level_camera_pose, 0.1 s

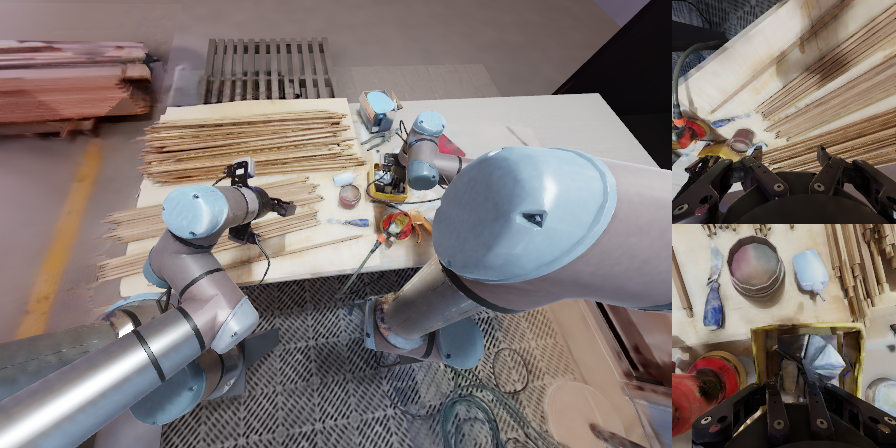R 263 707 444, 0 100 0, 7 0 100, 34. L -134 554 299, 19 82 53, -94 -1 35, 87. Camera 751, 6 92 38, 100 -6 0
R566677361500600500507500600034 L466639325519582553406499535087

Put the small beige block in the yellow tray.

R566677361500600500507500600033 L466639325519582554406499535088
